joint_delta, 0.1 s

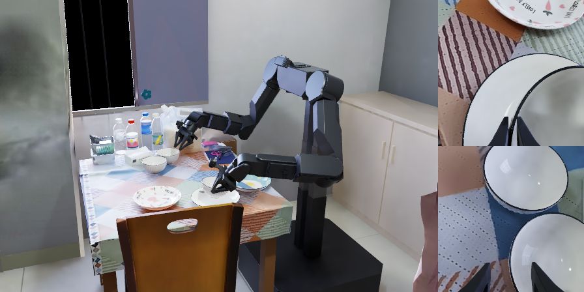R joints -23 21 9 -90 -21 23 64, 530 -221 100, 65 23 -73, 50 -85 17, 33. L joints 22 -37 -22 88 52 -4 -54, 512 273 89, 60 -35 -71, -35 -92 16, 6. Camera 974 1634 796, -31 -89 -34, -94 33 0

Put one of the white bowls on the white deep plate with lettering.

R500500500500500500500501 L489508492474491493518494
